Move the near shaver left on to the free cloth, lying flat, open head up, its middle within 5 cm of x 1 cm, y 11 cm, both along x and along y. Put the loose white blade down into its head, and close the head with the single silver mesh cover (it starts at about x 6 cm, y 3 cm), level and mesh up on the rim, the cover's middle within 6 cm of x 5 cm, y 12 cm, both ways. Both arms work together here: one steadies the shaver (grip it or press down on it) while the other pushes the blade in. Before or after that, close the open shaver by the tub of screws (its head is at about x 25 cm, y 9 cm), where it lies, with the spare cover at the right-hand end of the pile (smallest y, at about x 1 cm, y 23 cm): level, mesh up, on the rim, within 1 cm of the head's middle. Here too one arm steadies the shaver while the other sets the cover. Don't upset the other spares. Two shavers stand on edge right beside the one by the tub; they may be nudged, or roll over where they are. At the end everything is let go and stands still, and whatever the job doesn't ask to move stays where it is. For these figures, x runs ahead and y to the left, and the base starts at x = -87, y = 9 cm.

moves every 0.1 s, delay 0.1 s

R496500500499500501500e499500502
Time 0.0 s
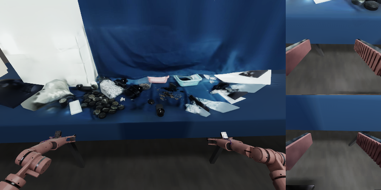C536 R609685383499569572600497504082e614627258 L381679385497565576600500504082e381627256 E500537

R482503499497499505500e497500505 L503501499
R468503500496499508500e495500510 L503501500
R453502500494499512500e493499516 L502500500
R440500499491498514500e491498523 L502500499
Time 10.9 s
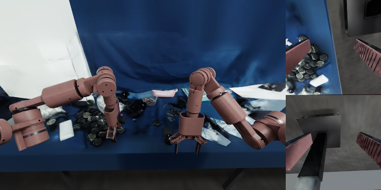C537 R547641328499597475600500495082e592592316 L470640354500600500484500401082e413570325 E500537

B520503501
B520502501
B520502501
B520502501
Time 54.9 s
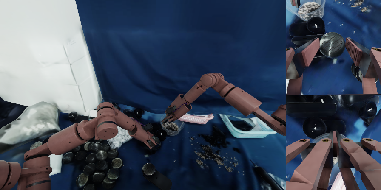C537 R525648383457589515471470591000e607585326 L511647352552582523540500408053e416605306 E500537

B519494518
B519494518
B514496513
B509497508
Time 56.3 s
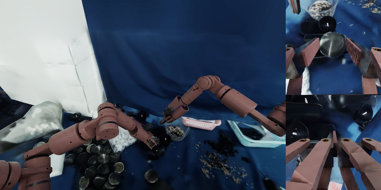C537 R523651384457589516472470591000e604584325 L514645353552582523540500408053e417603307 E500537

R496525499 L501505500501499500500
R499520499 L500505500
R500513499 L500504499
R500508500 L500502500
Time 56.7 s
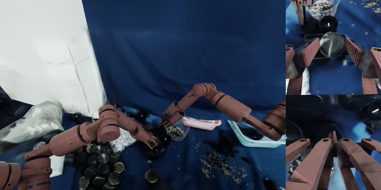C537 R522658384457589516472470591000e602587324 L514646354552582524541501409053e417603306 E500537

R500505500 L500502500
R500502500
hold
hold
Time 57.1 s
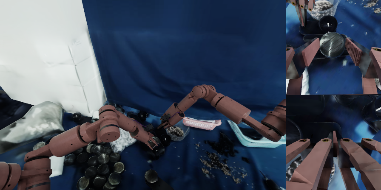C537 R522660384457589516472470591000e601587323 L514647354552582524541501409053e417603306 E500537

hold
R500501500
R500501500
R500502500
R500503500
R500503499
R500502499
R499501500
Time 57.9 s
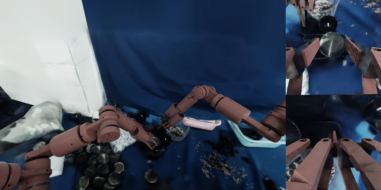C537 R522661384457589516472470591000e601588323 L514647354552582524541501409053e418603306 E500537

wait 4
L506500501
L511500503
L521500505
L529501507
L531501506
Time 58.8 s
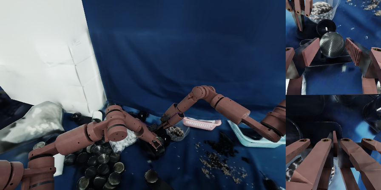C537 R522661384457589516472470591000e601588323 L522648356552582524542501409053e423599307 E500537

L530502506
L520506505e513482507
L512510503e504488507
L503511506
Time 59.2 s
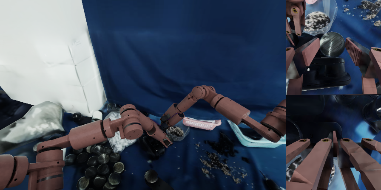C537 R522661384457589516472470591000e601588323 L531651358552582524541501409053e430593308 E500537

L500508506
L499505505
L499503504
L500501502
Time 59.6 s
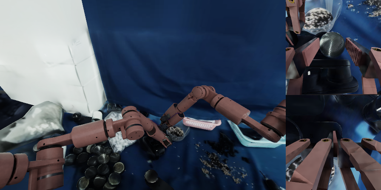C537 R522661384457589516472470591000e601588323 L531653360552582524541501409053e430592309 E500537

hold
hold
hold
L500500501
L499500503
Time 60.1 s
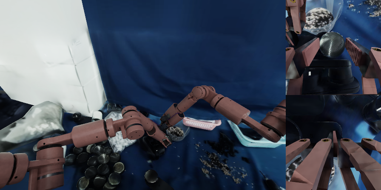C537 R522661384457589516472470591000e601588323 L531653360552582524541501409053e431591309 E500537

L499500506
L499500508
L498500508
L498501508e497492508
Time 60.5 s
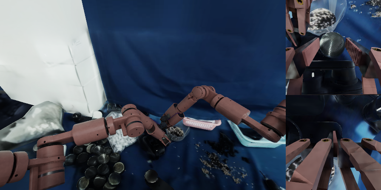C537 R522661384457589516472470591000e601588323 L530653363552582524541501409053e431590310 E500537

L499502506e497493507
L498502505
L499501501
L500501500
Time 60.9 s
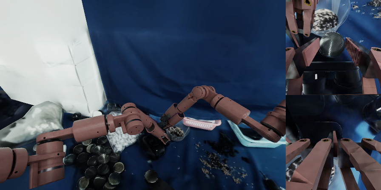C537 R522661384457589516472470591000e601588323 L530654365552582524541501409053e430588311 E500537

hold
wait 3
L500500500499500500515
L500500500499500500515
L500500501500500500512
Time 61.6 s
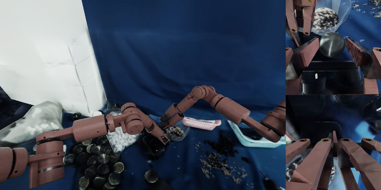C537 R522661384457589516472470591000e601588323 L530654365552582524541500409064e430588312 E500537

hold
hold
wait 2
R500496500 L499499500
R500492500 L498497499
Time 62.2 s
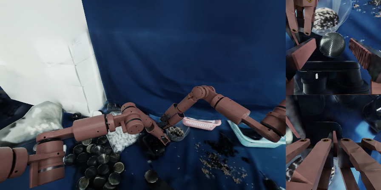C537 R522661384457589516472470591000e601588323 L530654365552582524541500409066e430588312 E500537

R500482500 L496493498
R500473500 L495490498
R504468500501499500508 L493485498
R507468498501499500508 L491481497
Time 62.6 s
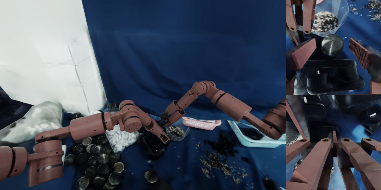C537 R522654383457589515471471591000e602585324 L529649364552582524541501409066e428588313 E500537

R513469495501500500521 L488477495500500500508
R517470492500500500517 L485474494500500500508
R519473491500500500525 L486475495500500499511
R519474492501500500516 L488478495500500499507
